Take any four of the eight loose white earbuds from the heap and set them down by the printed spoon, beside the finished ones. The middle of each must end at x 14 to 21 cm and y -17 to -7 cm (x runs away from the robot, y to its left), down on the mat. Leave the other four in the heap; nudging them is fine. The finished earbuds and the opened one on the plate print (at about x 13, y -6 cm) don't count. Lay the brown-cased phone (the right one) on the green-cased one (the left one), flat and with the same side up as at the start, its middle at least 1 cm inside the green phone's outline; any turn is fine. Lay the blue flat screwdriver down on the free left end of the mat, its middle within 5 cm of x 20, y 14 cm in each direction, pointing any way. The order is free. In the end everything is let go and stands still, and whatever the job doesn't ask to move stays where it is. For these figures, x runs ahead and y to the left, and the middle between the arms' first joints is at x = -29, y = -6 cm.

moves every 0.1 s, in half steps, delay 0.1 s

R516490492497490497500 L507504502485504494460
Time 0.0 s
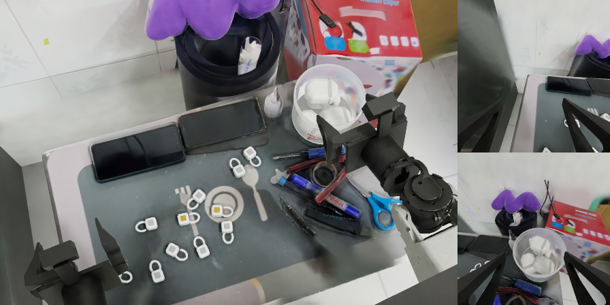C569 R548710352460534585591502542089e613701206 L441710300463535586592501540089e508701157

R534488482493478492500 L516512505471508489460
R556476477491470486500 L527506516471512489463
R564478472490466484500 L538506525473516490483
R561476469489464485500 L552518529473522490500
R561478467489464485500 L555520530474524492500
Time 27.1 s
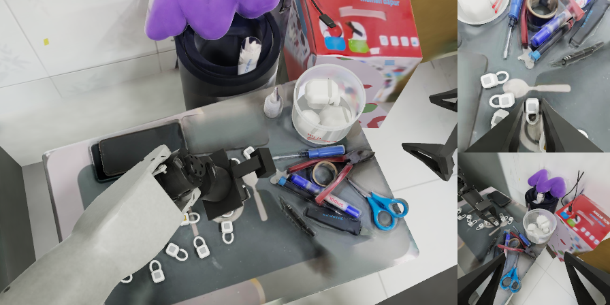C569 R573696339430555546554499584089e657684218 L509742327547586516529502404026e418674231

hold
L503482501
L503464501
L479452488500504500512
L453444480500506500512
L425464477501506502507
L415486474501506502500
L425498471501506502500
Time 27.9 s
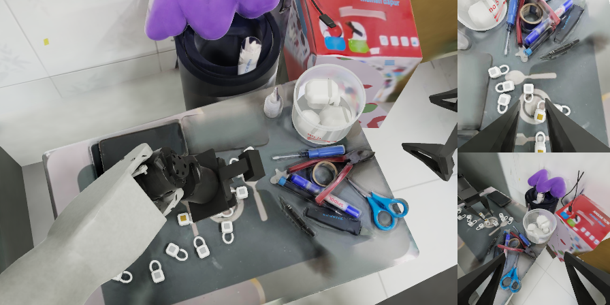C569 R573696339430555546554499584089e657684218 L500733322549586514524502403037e412669227

L437500471501506502500
L451500472
L459500478498504501500
L467498484
L473498488500504500500
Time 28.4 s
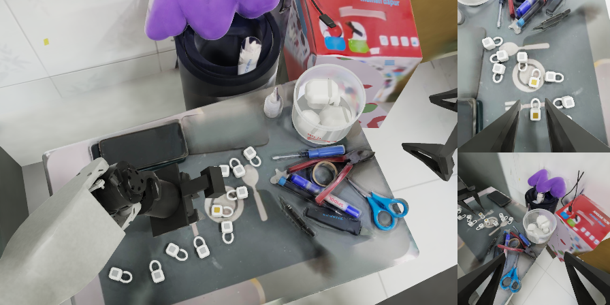C569 R573696339430555546554499584089e657684218 L488734316549587511520501402037e406664220

L483498493
L485504492
L489508493
L489510493
L487510494
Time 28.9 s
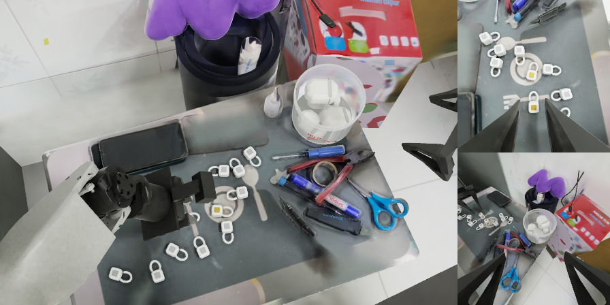C569 R573696339430555546554499584089e657684218 L486735315549586511518502402037e405662218

L485512494
L487512494500502500500
L492508494
L495502497e504506494
Le504506494
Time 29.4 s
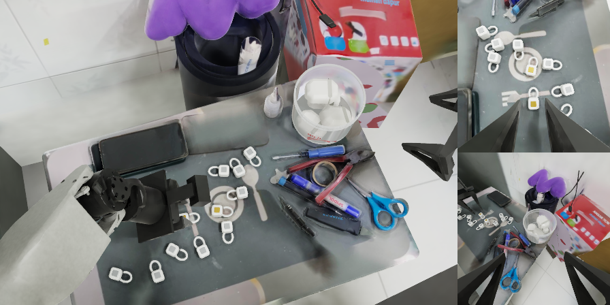C569 R573696339430555546554499584089e657684218 L484737314549586511517502402037e405662217

L501502496
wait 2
L498508501
L497520499
L497524499
L499522498
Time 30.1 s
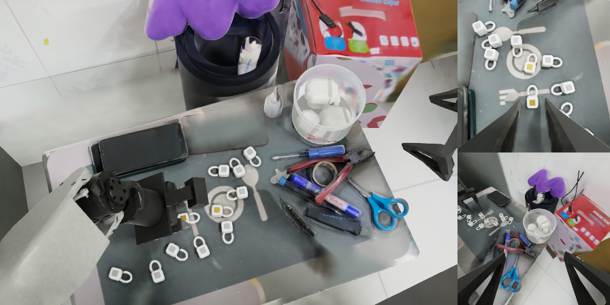C569 R573696339430555546554499584089e657684218 L482739314549586511518502402037e405664216

L506518498
L504518501
L503516501
L503512501
L502506499500502500473
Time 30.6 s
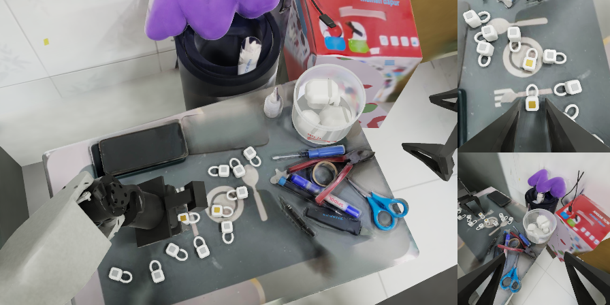C569 R573696339430555546554499584089e657684218 L483743314549586511518502402037e406665216

L502504499500502500473
L503502501501500502485
L503502501500500500492
L504500501500500500492
L502500499500500500492
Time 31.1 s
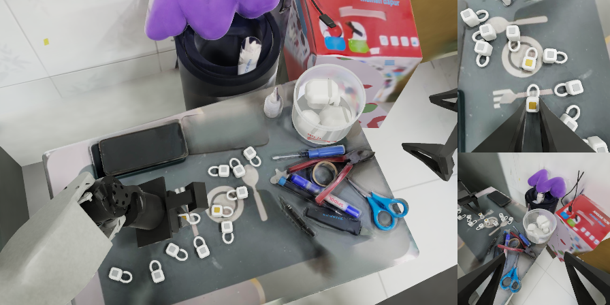C569 R573696339430555546554499584089e657684218 L483743314549586511517502402018e406665217

L502484499
L500466500
L500450500
L494440502
L490458508
